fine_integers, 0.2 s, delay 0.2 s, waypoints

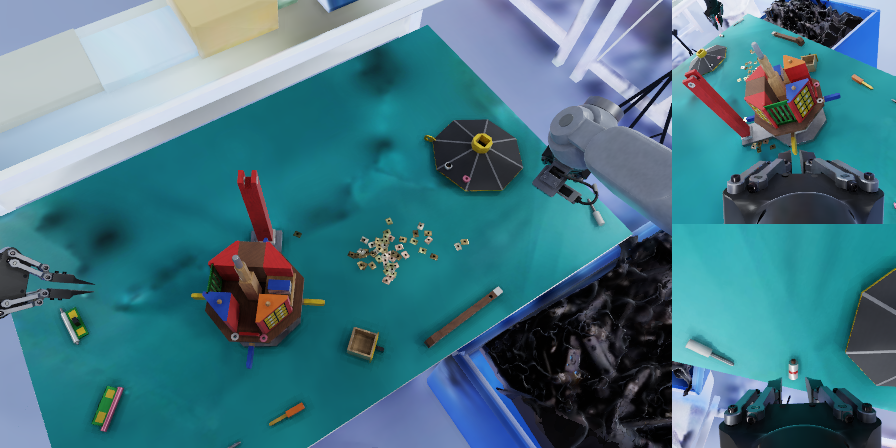R 660 -526 59, 32 -35 -88, 72 69 -1, 27. L 436 347 245, 9 -71 -70, -92 20 -32, 10. Camera 167 11 906, 45 -5 -89, -12 -99 0
65962,-52554,5863,10506,24582,-2761,2691,43590,34702,24483,14951,-21272,9651,991

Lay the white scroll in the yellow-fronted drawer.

66559,-53159,5819,10446,24420,-2779,2688,43609,34729,24498,14931,-21400,9573,828
